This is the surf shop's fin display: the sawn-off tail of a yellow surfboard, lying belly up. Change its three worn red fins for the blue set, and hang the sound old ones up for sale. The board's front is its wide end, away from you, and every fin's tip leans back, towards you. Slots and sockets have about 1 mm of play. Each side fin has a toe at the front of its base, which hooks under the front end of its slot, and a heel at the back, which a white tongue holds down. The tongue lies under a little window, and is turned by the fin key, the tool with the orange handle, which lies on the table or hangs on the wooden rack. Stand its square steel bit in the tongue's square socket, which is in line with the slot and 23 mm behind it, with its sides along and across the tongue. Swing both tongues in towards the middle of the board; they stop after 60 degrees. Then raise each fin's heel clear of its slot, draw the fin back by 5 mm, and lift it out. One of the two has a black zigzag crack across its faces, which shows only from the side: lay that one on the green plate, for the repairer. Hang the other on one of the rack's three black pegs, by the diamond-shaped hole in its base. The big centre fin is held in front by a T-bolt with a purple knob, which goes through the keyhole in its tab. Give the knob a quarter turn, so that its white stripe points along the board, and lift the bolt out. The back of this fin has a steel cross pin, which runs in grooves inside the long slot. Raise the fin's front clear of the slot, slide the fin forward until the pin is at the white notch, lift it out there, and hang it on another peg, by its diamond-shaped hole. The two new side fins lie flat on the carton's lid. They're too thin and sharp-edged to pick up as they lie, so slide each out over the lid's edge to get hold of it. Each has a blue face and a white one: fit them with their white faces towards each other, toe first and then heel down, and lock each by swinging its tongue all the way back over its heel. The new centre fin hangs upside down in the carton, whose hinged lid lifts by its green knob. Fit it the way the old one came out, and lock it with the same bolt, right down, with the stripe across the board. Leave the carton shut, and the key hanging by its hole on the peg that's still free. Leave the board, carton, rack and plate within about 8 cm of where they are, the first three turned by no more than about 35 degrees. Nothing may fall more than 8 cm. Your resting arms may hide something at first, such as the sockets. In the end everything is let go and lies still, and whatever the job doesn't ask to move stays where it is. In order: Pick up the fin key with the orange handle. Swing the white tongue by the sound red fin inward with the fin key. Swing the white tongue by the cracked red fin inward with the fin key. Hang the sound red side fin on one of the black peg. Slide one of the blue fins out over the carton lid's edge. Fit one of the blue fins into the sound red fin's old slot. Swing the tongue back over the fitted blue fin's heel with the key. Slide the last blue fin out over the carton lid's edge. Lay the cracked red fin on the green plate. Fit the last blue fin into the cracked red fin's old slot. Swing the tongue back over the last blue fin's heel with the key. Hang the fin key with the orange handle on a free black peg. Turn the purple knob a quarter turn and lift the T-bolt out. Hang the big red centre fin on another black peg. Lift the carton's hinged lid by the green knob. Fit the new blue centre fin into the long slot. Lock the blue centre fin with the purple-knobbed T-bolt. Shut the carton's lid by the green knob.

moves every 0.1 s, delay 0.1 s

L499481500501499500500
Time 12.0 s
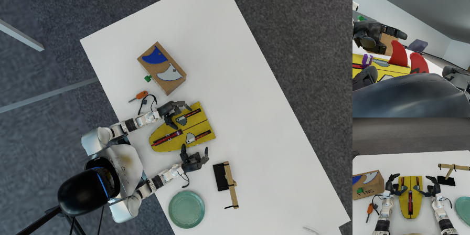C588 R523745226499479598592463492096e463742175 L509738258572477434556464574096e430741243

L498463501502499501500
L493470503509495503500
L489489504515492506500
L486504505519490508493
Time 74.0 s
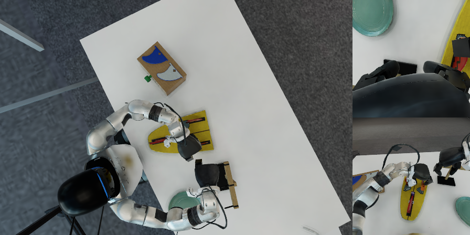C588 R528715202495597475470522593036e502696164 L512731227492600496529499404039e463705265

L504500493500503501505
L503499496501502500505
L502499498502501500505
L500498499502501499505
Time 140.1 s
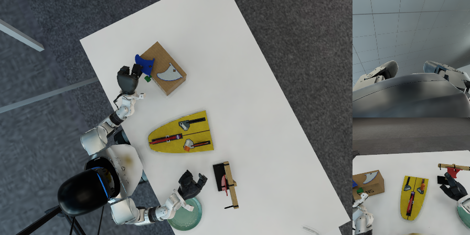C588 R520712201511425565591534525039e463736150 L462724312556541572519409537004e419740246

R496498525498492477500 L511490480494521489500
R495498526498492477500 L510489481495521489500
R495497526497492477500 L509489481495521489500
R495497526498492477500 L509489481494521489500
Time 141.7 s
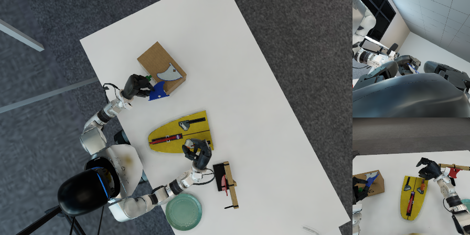C588 R513708234421469554561446559039e487730175 L477718286596515478524416548003e407737249

R493496527498492476500 L507490483492520488500
R495498518498494483500 L506490483492520488500
R497499509499497491500 L506491483492520489500
R498498503500499496500 L506491483492520489500
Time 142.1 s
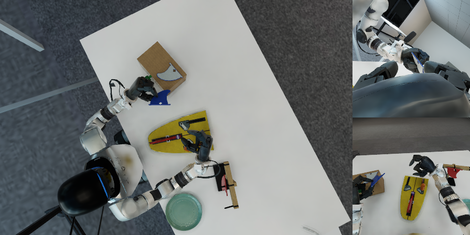C588 R511708241413488547543436564039e491725183 L481717279589502454528417549003e410737252

R497494503501499497500 L506490484492519489500
R497494503501498497500 L506490485491519489500
R497494503501498497500 L506491485491519489500
R498494503500499497500 L506491485491519489500
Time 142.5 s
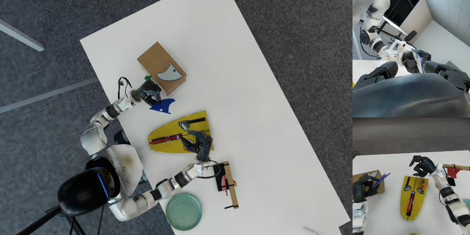C588 R511709241413489547543436564039e491725183 L485715273574489434532419549003e415737255

R498493504501499497500 L505491485491519489500
R498493504501499497500 L506491485491519489500
R498493503501499497500 L506491485490519489500
R498493503500499497500 L506491486490519489500
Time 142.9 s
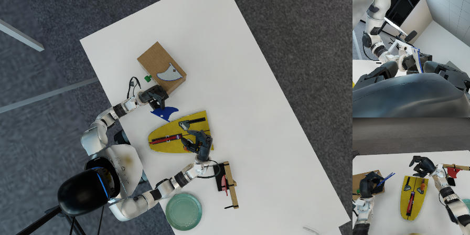C588 R511709241413489547543436564039e491725183 L488713266554476419536419547003e422737257

R498493503500499497500 L506492486490519489500
R498493503500499497500 L507492486490518489500
R498494503501499497500 L507492486490518490500
R498494503501499497500 L507492488490517491500
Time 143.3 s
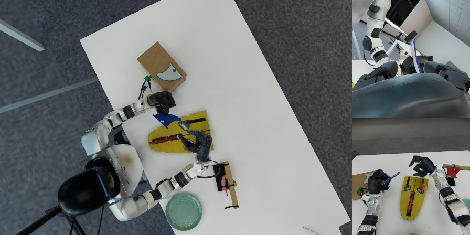C588 R511709241413489547543436564039e491725183 L491711259529464411539420545003e430737257

R499494503501499497500 L506493490491515492500
R498494503500499497500 L505494493492512493500
R498493503500499497500 L502495498494507495500
R498492503501499497500 L502495499495505495500
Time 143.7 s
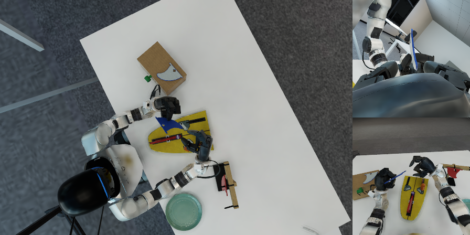C588 R511709241413489547543436564039e491725183 L494710255510456411541420544003e438736255

R498493503501499497500 L502494498495505495500
R498494503500499497500 L503493496495506494500
R498494503500499497500 L503493496495507495500
R498494503500499497500 L504493496495507495500
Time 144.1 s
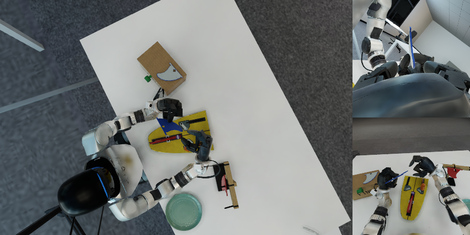C588 R511709241413489547543436564039e491725183 L495710253501453412542420543003e441736254

R499494502501499497500 L503494499495504496500
R498494502501499497500 L502496501496502497500
R499494502 L500496502497500498500
R499495502 L500495503498499498500
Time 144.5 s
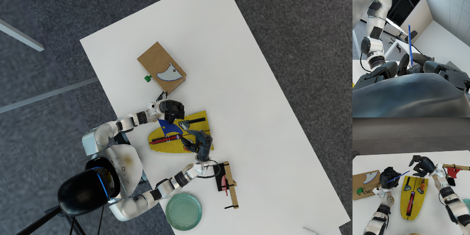C588 R511708241412489547542436564039e491724183 L495710251495451413543420543003e443735253

R499495502 L500494503498499498500
R499495502 L500495503498499498500
R499495502 L500495503498499498500
R499495502 L500495502498499498500
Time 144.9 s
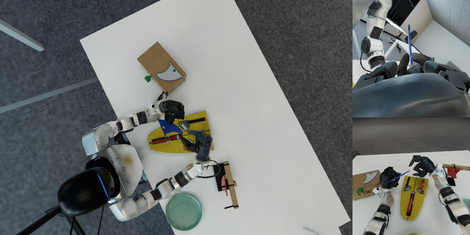C588 R511708241412490547542436564039e491724183 L495710251495451413543420543003e444735253

R499497502 L500495503498499498500
R499497502 L500495502498499498500
R499497502 L500495503498499498500
R499497502 L500495503498499498500
R499497501 L500495503498499498500
R499497501 L500495503498499498500
R499497502 L500495503498499498500
R499497502 L500495502
R499497502 L500495502
R499497501 L500495502
R499497501 L500496502
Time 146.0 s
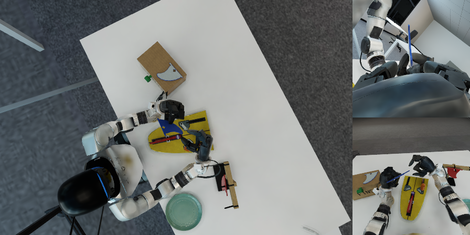C588 R511708241412490547542435564039e492724183 L495709251495450413542420543003e444735253

R499498501 L500496502
R499498501 L501496502
R499498501 L501496502
R499498501 L501497502
R499498501 L500497502
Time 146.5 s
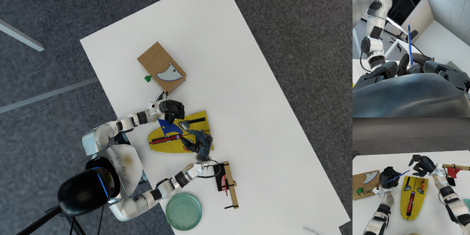C588 R511708241412490547541435564039e492724183 L495709251495450413542420543003e444735253

R499498501 L500496502
R499498501 L500496502
R499498501 L500496502
L500496502
L500496502
L500496502
L500496502
L500496502
L500497502
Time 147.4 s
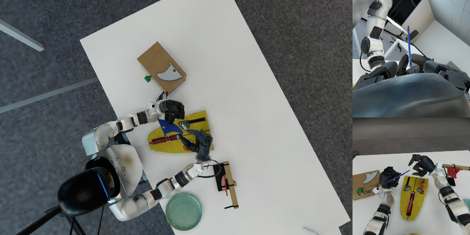C588 R511707242412491547541435564039e492724183 L495709252495450413542420543003e444735253

L500498501
hold
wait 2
R495500503
R490500506500498499500
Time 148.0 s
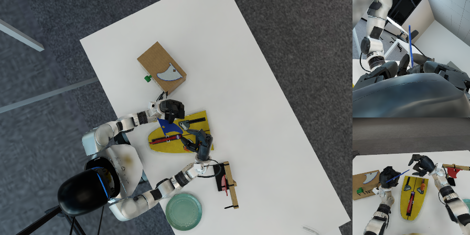C588 R510707242412491547541435564039e492724183 L495709252495450414541420544003e444735253

R486500508
R486503508
R486503507500499501500
R488504506
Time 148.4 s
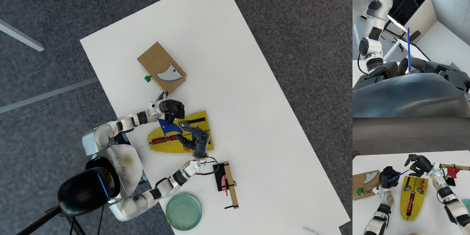C588 R506706245411492544538433564039e491725184 L495709252495450414541420544003e444735253

R491504504500499501500
R495505502
R495505502
R495505502
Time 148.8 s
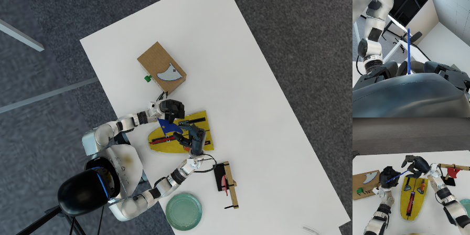C588 R503705246410493543536433564039e490726184 L495709252495450414541420544003e444735253

R493505503499499501500
R493504503
R496505502
R498504500
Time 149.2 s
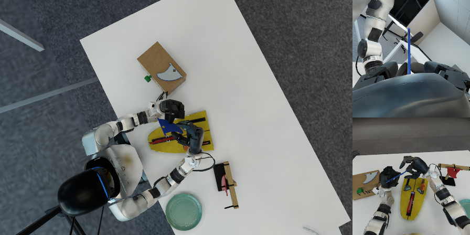C588 R501705248410493542535433565039e489726185 L495709252494450414541420544003e444735253

R500505499
R501505499500501502463
R501505499500501502463
R501505499499501502475
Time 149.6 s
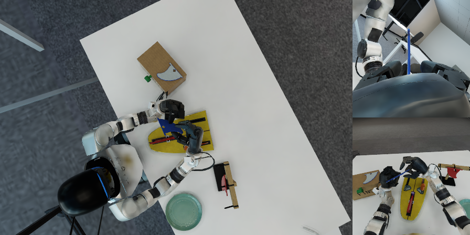C588 R500705248409494542535433565018e489726185 L496709252495449414541420544003e444735253

R502505499499501502493
R502504499
R502504499
R502504498
